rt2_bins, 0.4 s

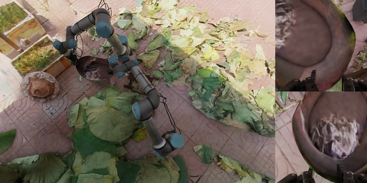R 512 -579 297, -19 15 -97, 28 96 9, 48. L 213 -292 297, 6 -10 -99, -100 5 -6, 47. Camera 295 418 1712, -14 -29 -95, -90 44 0

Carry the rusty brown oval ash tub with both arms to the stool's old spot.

0 129 127 138 128 128 128 233 127 129 138 128 128 128 236
